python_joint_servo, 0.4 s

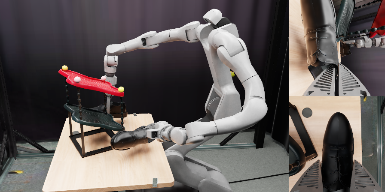R joints 5 -41 -89 -57 129 -65 -43, 577 -286 91, 9 -1 -100, 0 -100 1, 98. L joints 97 36 -10 -103 -87 62 -23, 353 94 130, 40 -87 -30, -1 -33 94, 8. Camera 504 1446 816, -9 -94 -34, -100 10 0
right.servo_j([0.089, -0.715, -1.556, -0.999, 2.247, -1.133, -0.747])
right.gripper.move(0.098)
left.servo_j([1.697, 0.626, -0.183, -1.806, -1.517, 1.079, -0.403])
left.gripper.move(0.008)

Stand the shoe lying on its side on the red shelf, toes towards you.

right.gripper.move(0.058)
left.servo_j([1.697, 0.627, -0.184, -1.806, -1.518, 1.079, -0.407])
left.gripper.move(0.000)
